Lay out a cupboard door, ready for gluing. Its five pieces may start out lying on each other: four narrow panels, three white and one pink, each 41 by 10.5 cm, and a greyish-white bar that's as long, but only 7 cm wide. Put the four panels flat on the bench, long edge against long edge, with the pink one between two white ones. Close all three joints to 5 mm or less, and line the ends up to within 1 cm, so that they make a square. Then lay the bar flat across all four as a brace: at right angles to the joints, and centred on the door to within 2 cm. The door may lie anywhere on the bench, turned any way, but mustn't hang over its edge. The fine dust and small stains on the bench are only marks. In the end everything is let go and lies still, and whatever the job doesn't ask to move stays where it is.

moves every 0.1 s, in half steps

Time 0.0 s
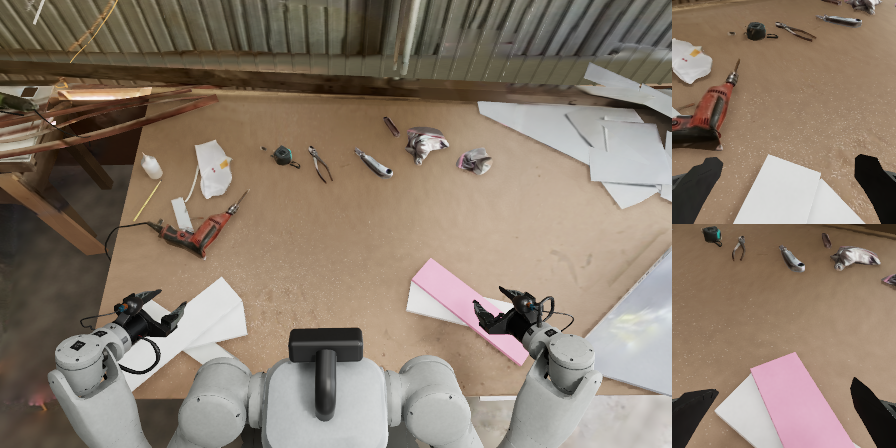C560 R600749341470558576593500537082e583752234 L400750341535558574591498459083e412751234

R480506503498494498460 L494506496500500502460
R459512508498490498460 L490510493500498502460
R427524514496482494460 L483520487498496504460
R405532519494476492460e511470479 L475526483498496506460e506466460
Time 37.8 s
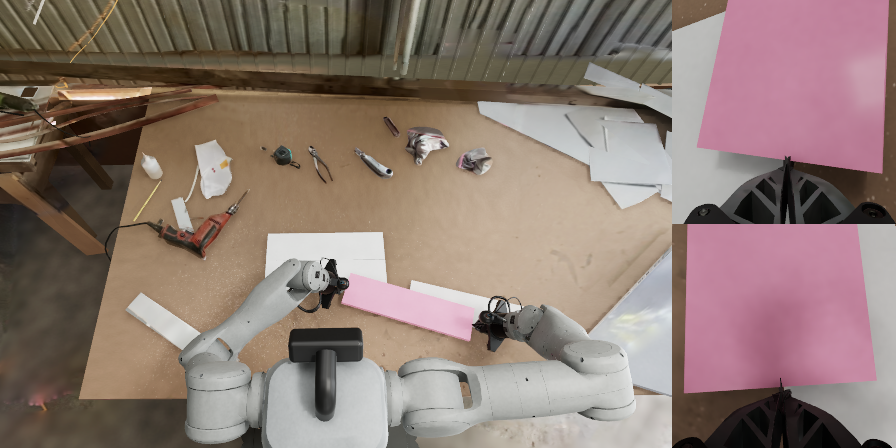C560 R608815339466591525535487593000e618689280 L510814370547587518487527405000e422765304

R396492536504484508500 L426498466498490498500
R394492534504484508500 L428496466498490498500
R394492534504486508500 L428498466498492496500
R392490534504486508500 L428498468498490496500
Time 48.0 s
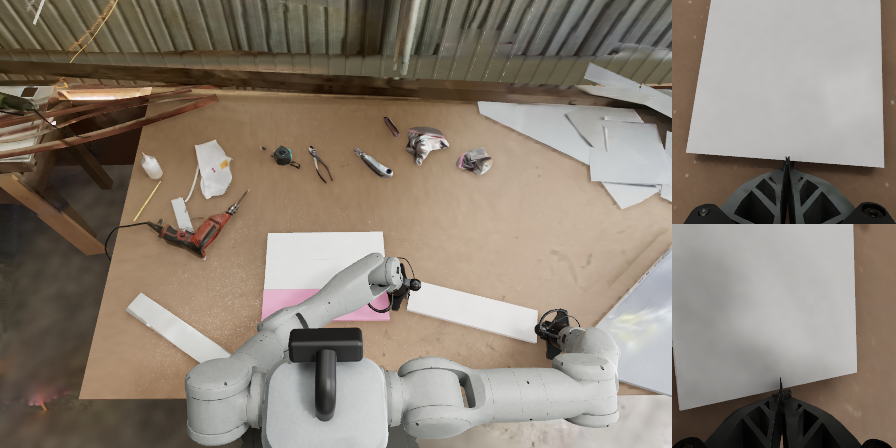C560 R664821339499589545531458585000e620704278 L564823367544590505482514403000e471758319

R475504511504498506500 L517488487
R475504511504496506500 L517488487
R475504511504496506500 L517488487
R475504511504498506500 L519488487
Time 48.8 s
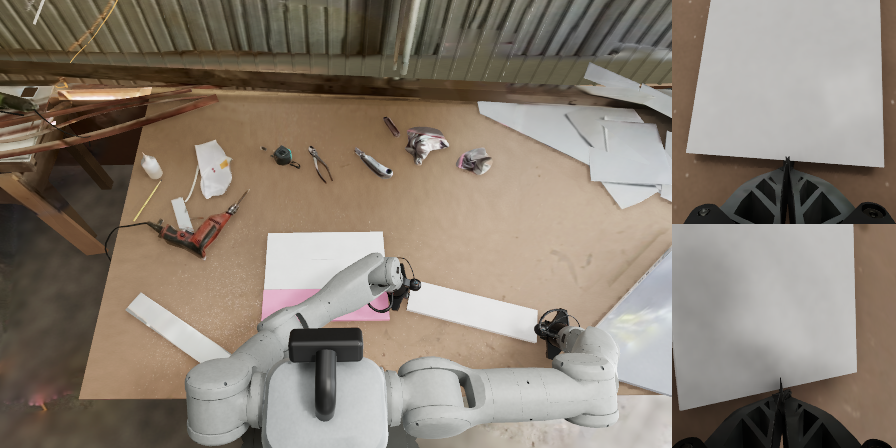C560 R664821339500589545531457585000e620704278 L564823367544590505482514403000e471758319

R475504509504498506500 L519488487
R474506506502498508500 L519488487
R474506506502498508500 L519488487
R475504509502496506500 L519488487
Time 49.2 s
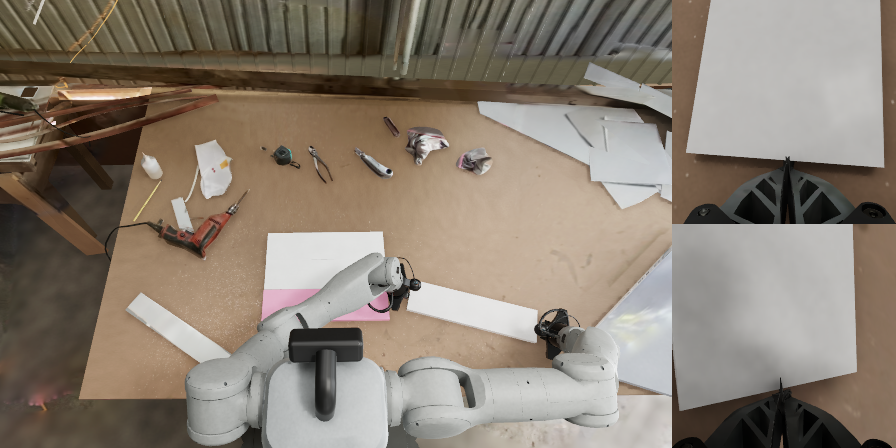C560 R664821339499589545531457585000e619704278 L564823367544590505482514403000e471758319

R475504511504496506500 L519488487
R475504511504498506500 L519488487
R475486511504498506500 L519472487
R475470509504498506500 L519454487
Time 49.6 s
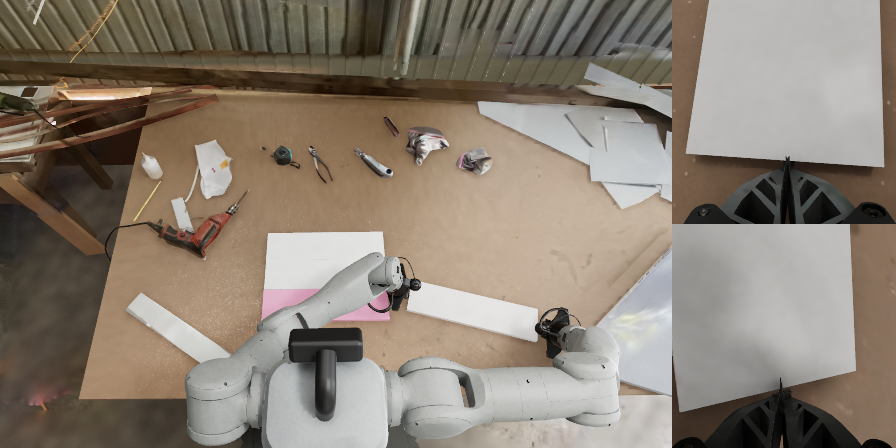C560 R664819340500589546531456585000e619702279 L564822367543590504483513402000e470758319

R460468504502496508500 L505446484500504496500
R442476501501494510500 L487452483
R422490500501492512500 L465470476500500496500
R408502497501492512500 L452482469
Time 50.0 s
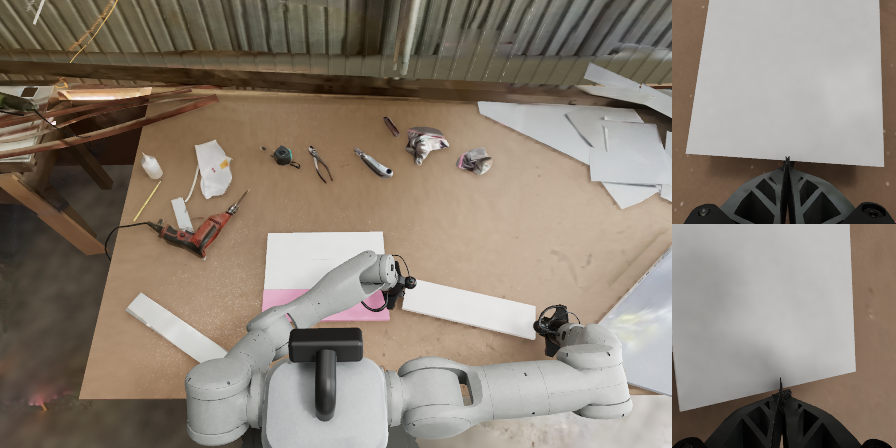C560 R657813339497588546530456585000e618693280 L557816365543590505484514402000e462760319

R396508494501492512500 L438492462498500496500
R392506494501492514500 L432492460498498496500
R390506496501492514500 L430492460498498496500
R390506498501490514500 L430490460500498496500
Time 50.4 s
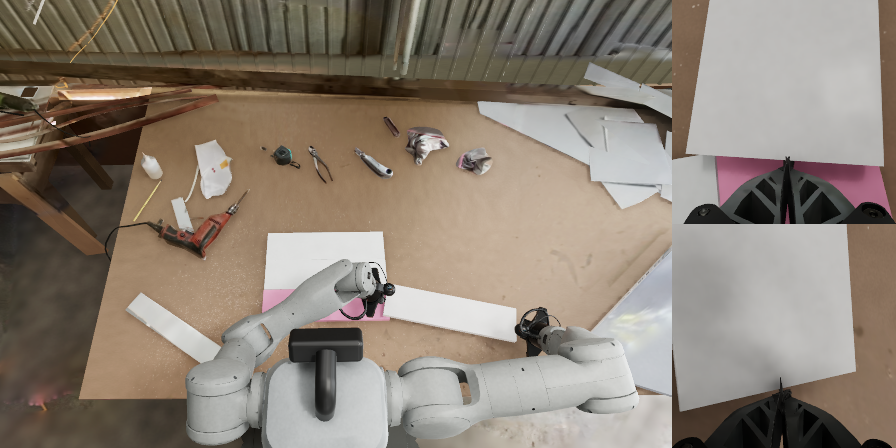C560 R642814338492588546528457586000e617687282 L541815360543590507487514402000e446765314

R390504498503490514500 L430492462500496496500e431522452
R390502498503492514500 L430492460e435520448
R390502496501492512500 L430494458496498496500
R388502498501492512500 L430494460498496496500
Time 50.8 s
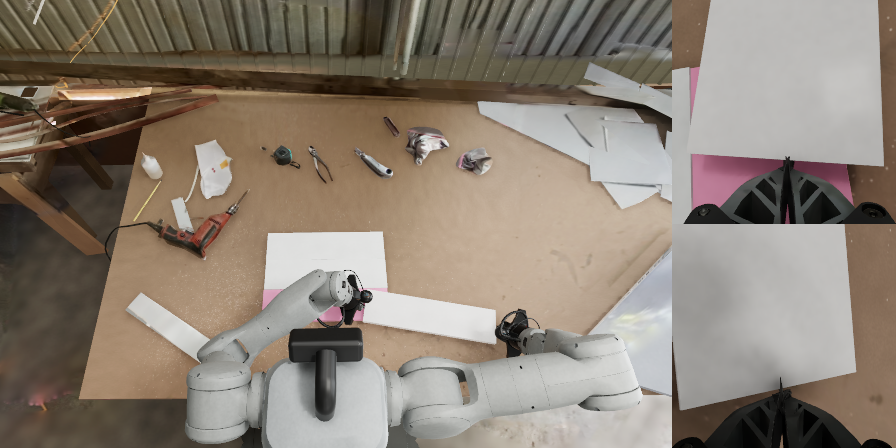C560 R626814337487588547526458587000e616683282 L525815355543590509492514401000e431768305

R388500496501492514500 L430494460
R388500496503492514500 L430494458498498496500
R388498498503490514500 L430492460498498496500
R388498496501490514500 L428494458498498498500
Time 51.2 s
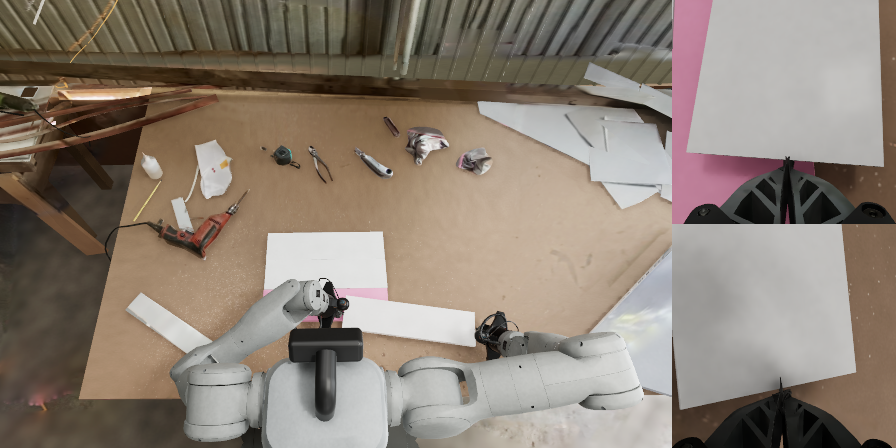C560 R610815335481587546524458588000e615682283 L508815349543590511496514401000e417766294

R388496498501492514500 L428494460498496498500
R388496500503492514500 L428496460e446484429
R386494499503492514500 L428496460498498496500e450480427
R386496497501492514500e502510508 L428496458496496496500
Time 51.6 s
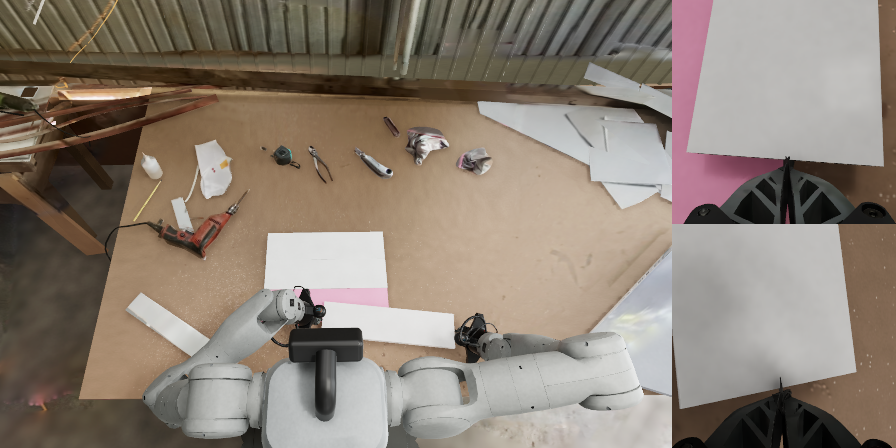C560 R594815334476586546522459588000e615682283 L491815344543589513500515401000e406762282

R386494497501490514500 L428496458496496498500
R386496493501490514500 L428498458498496498500
R384496493501492514500 L428498460498496498500
R384494491501492514500 L426498458
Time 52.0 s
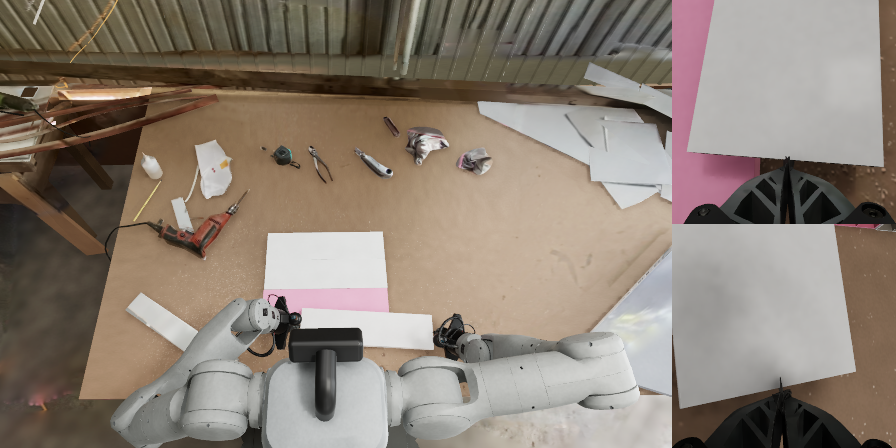C560 R577815334471585545520459589000e616686283 L474815339542589515504515401000e396752269

R384492491501492516500 L428496458498498498500
R384492491501492516500 L428498456498496498500e470440432
R386492489501492514500 L430500456496496498500e478442435
R388492490499492512500 L432500456496498496500
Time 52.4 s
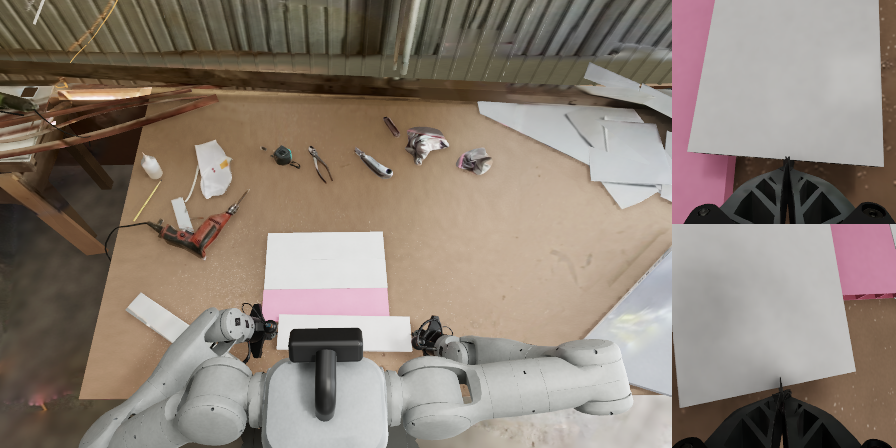C560 R560816332466583544518460590000e618693282 L458815334541589517508515401000e389741257

R399492488499494512500 L444500463
R408490491501496512500 L452502465494500498500
R426490490501496510500 L471500474
R440488491499496510500 L485500481
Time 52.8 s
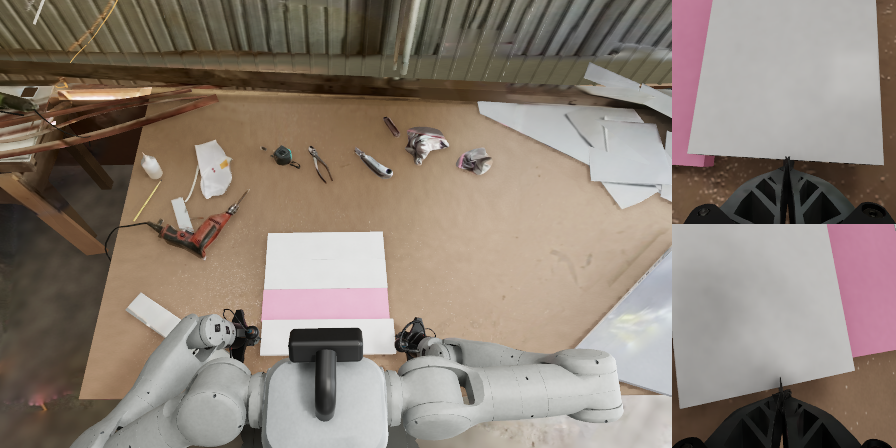C560 R549816331464583543517460590000e619701279 L447815330541590516509514401000e388734251

R458488492500498508500 L503498486
R466488494502498508500 L511496491
R472490494502498508500 L516494493
R472490494500498508500 L516494493
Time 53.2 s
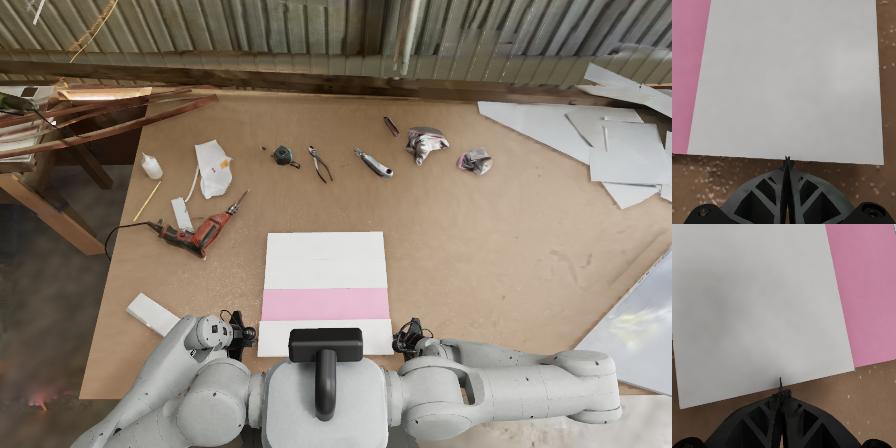C560 R548816331464582544517460590000e619702279 L445816330540590516509514401000e388733250

R472490494500498508500 L518494493
R472490494500498508500 L518494493
R472490494500498508500 L518492493
R474490495500498508500 L518492493
R474496493500498508500 L516506495
R476504491500500508500 L514520495500504494500
R476512491500500508500 L514522493500504496500
R478514491500498506500 L514518493
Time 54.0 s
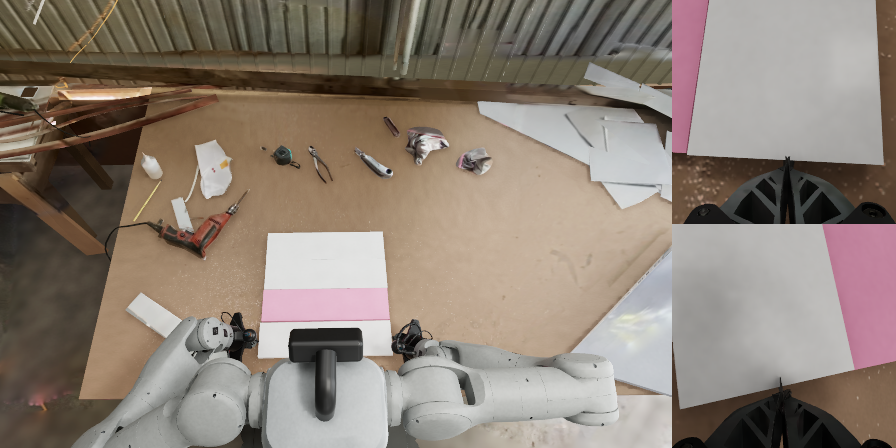C560 R548819331463582544518460590000e619705278 L445820329541590516508514401000e388734251

R480512497500498506500 L516512501
R480508503500498506500 L518510507
R479500511500498506500 L517502513
R479494519500500506500 L517496517
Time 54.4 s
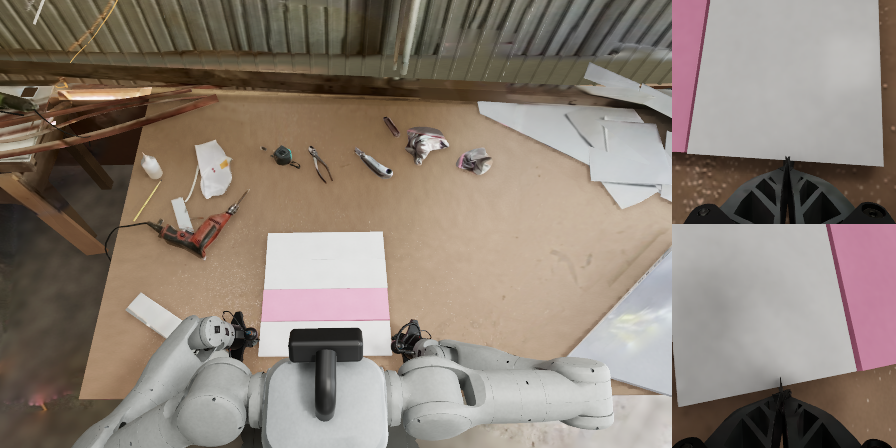C560 R548821332463582543517461590000e619708277 L445823332540590516508514401000e388736253

R479492515500500506500 L518492509500502494500
R480490505502498506500 L516492501
R480490501502498506500 L516494497
R480490499502498506500 L516494495
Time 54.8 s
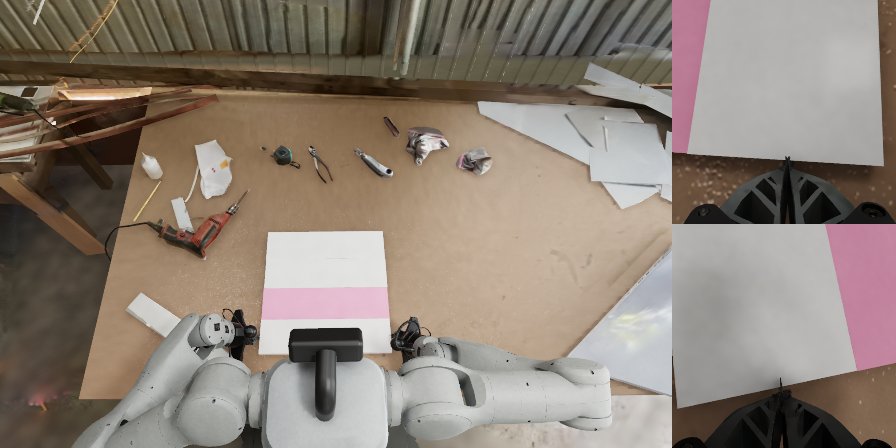C560 R548821333463582543518460590000e619709277 L445822333541590516508514401000e388737254

R480492499502498506500 L516494495
R480492499500498506500 L516494495
R480492497500498506500 L516494497
R480492499502498506500 L516494497
R480490499502500506500 L516494497
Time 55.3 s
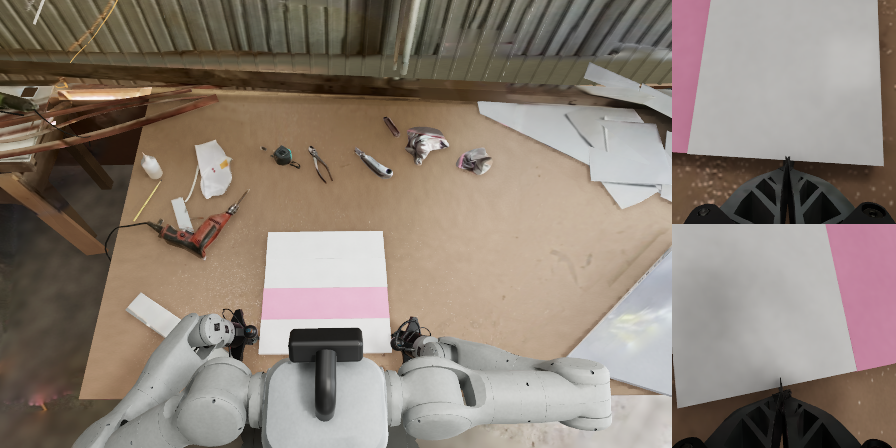C560 R548821334463582543518460590000e619709277 L445822333541590516508514401000e388737254

R480492497500500506500 L516494495
R480492497500498506500 L516494495
R480492495500498506500 L516494495
R480492497500498506500 L516494495
R480492497500498506500 L516494495
R494492500500498506500 L502494498
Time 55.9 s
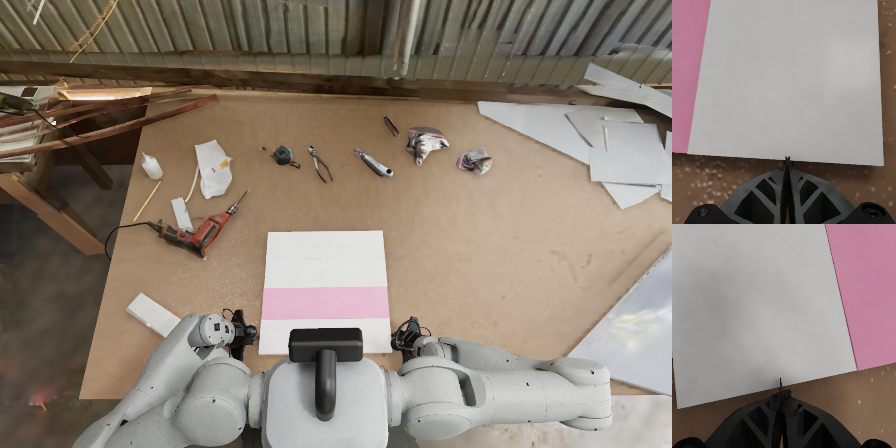C560 R548821333463582543518461590000e619708277 L445822333541590516508514401000e388737253

R508492502500498506500 L488494499
R512482503 L484484499
R518474503 L482476499
R508462500 L490460499
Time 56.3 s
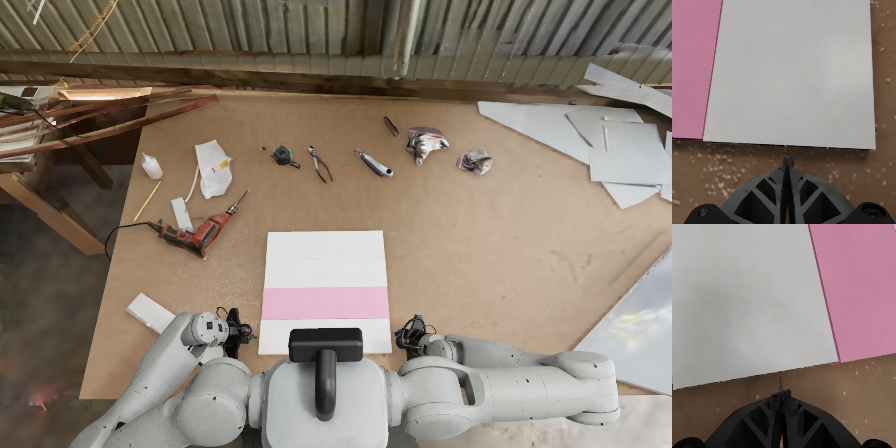C560 R550817334460581543518461590000e619702279 L442818333543589516508513401000e388735252

R502456498 L498448498
R498458498 L500452498
R498466500 L500460498
R498480500 L500478498
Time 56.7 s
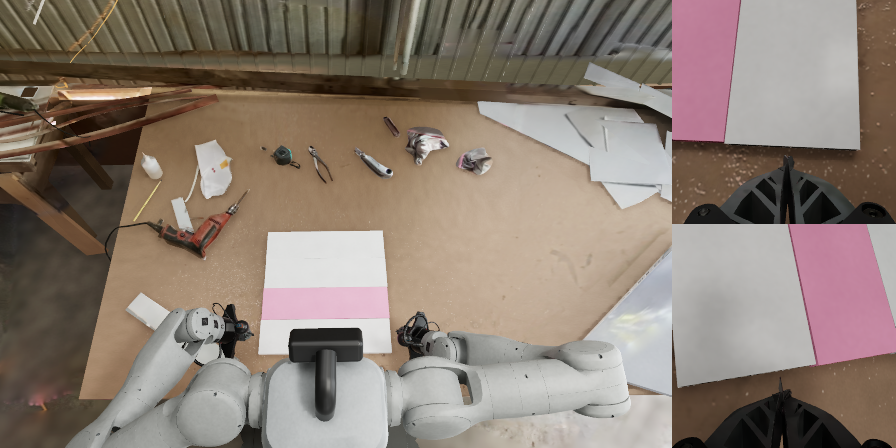C560 R550810334460581543518461590000e618693281 L442810333543589516508514401000e387732250

R498492500 L502492500
hold
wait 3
R510492507496498500540 L478496501500504500540
R517486513492496498540 L456492501500508498540
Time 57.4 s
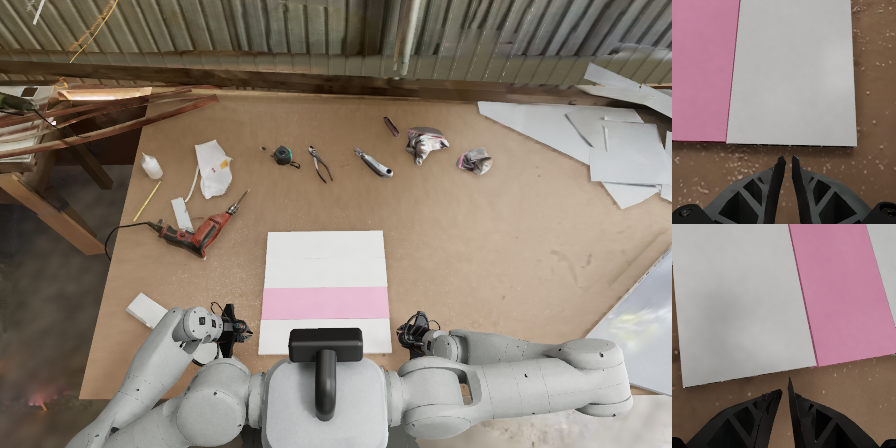C560 R550809333460582540517464592020e618690282 L440809333544588515505514401020e387731250

R530472532486492495540 L411494507500514498540
R536464538480490497540 L383494507498522496540
R549452555478486495538 L357498512496528500539
R555448557474486495523 L351502513494534504525
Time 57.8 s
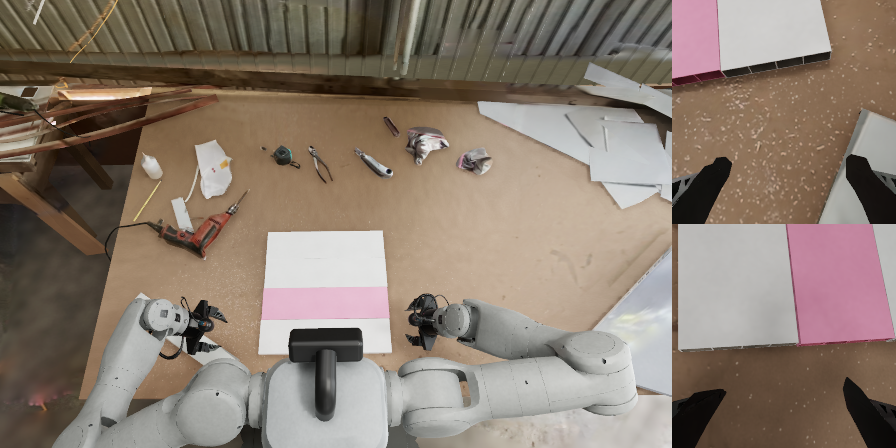C560 R558802339459589521509481598077e616684282 L417808333549587503486512402076e384725257

R553448561478488495508 L353506516492540508509
R547454555482490495500 L359510516491544512500e457372648
R534466542484492497500 L377510515491540514500e485314697
R528474534486494499500 L390514502487538519500
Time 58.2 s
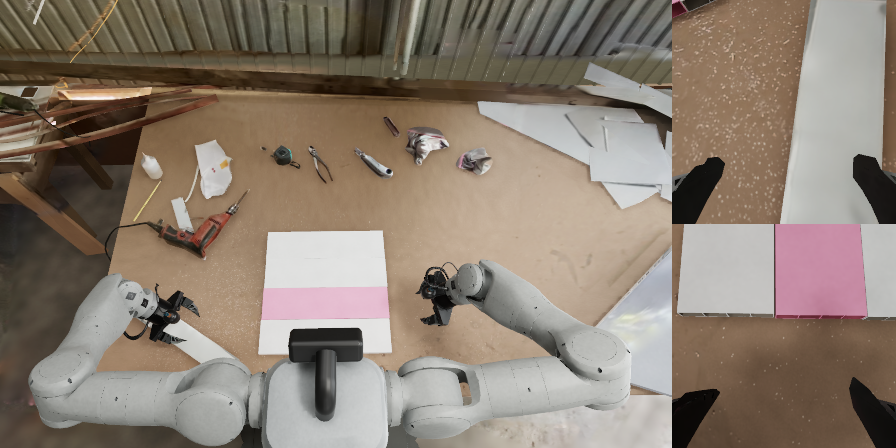C560 R566793347461592504501495600081e616686284 L394809337544589488458508409081e378704282

R519482523490496499500 L415516487485532517500
R515488519494498500500 L449516489489520511500
R508494508 L475510491494508506500
R502500502 L492504498
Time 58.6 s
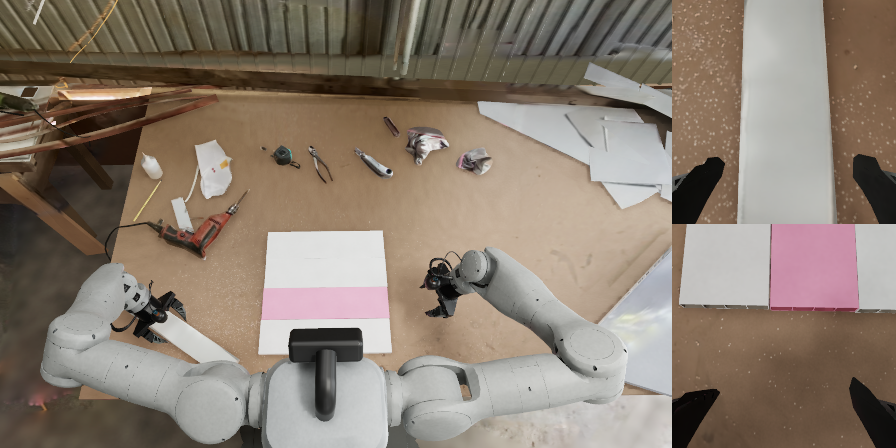C560 R569791350461592500499499600081e617688286 L384811335536590477447500415081e381698297

L498500502
hold
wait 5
L500504498507500510500
L498508496513500521500
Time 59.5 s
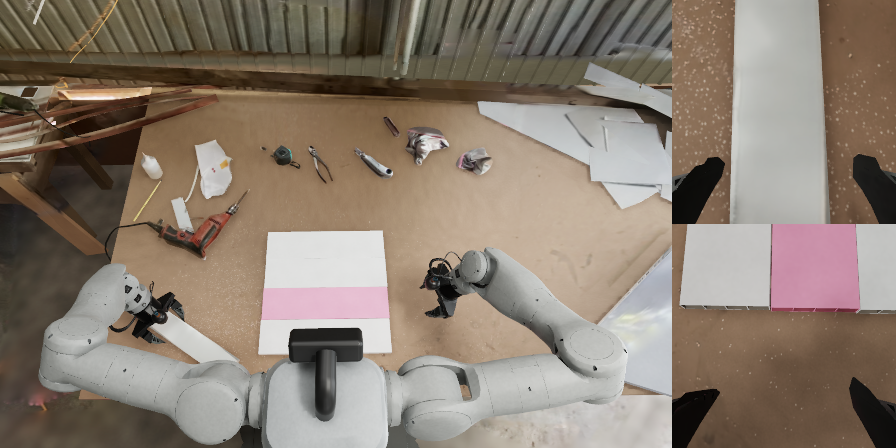C560 R569791350461592500499499600081e617688286 L382813334529593479447497415081e380698294

L510518501513500515500
L512526509514500509500
L506532500506500504500e500508500
L506532496
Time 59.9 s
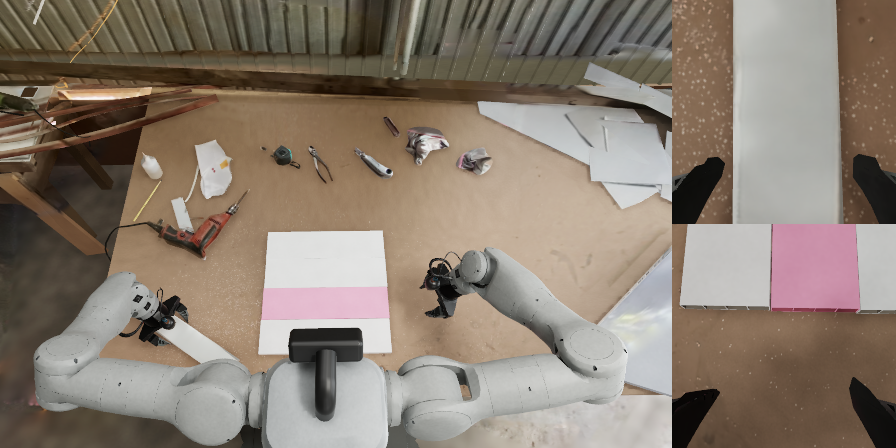C560 R568791350461592500499499600081e617688286 L384818336524596486447501415081e379701288

L500530494
L496530492
L498518494
L498508494
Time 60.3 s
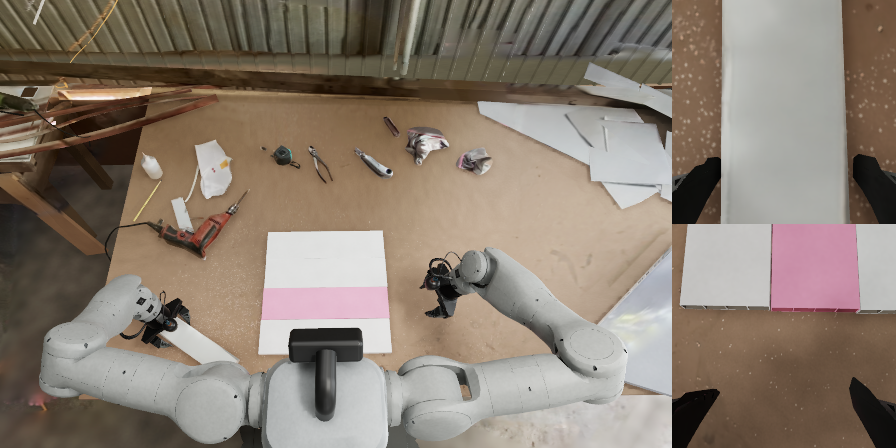C560 R568791350461592500499500600081e617688286 L384822335524596485447500415081e380700293

hold
hold
hold
hold
L500500500500500500469
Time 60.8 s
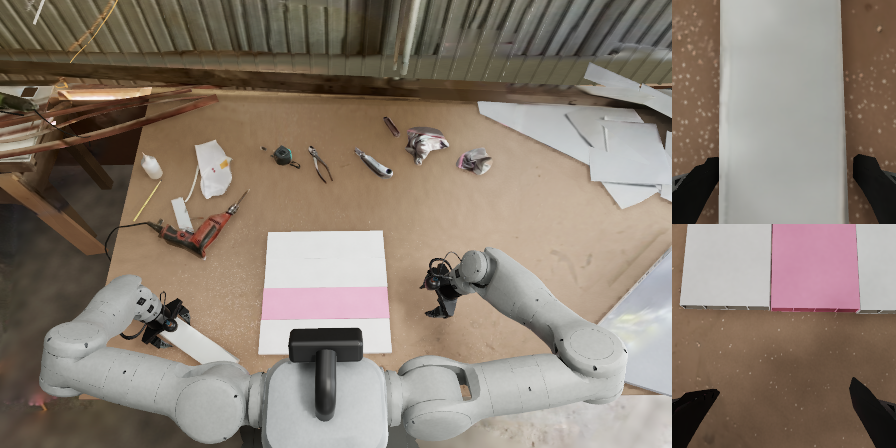C560 R568791350461592500499500600081e617688286 L384822335524596485447500415076e380700293

L500500500500500500469
L500500500500500500480
L500500500500500500481
L500500500500500500481
L500500500500500500481
L500478500
L500458500
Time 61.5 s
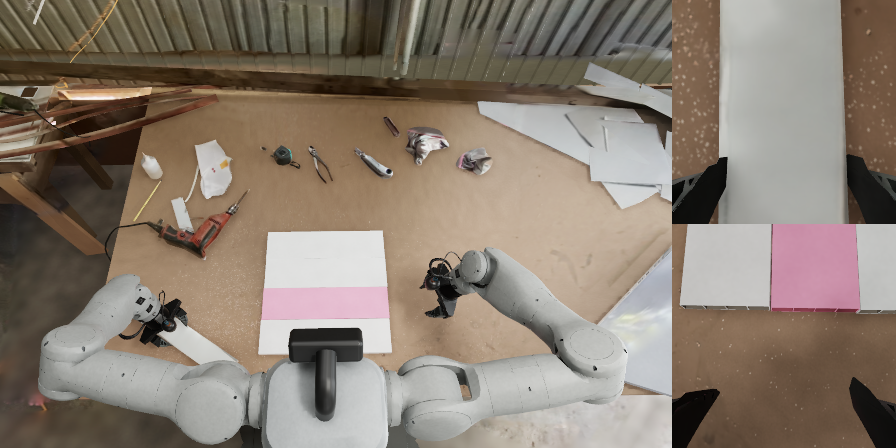C560 R568791350461592500499500600081e617688286 L383820334523596484447498415069e379700291

L517446511504504498490
L533442520504506498490
L570460536506514496490
L598482546506522496490
